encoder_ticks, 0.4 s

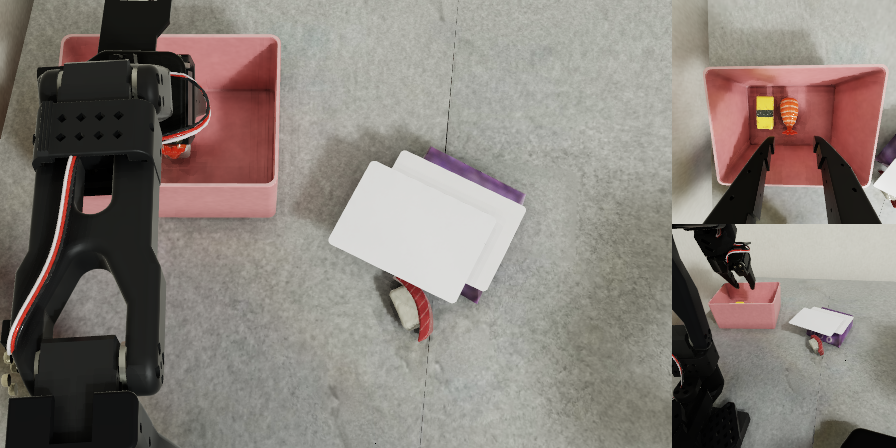R joints -9 6 3 55 -91, 265 32 84, 43 6 -90, 10 -100 -2, 26. Camera -24 -98 675, 35 3 -94, 10 -100 0
1940,2117,2086,2672,1012,26

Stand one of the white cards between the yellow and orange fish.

1943,2079,2050,2724,1008,25
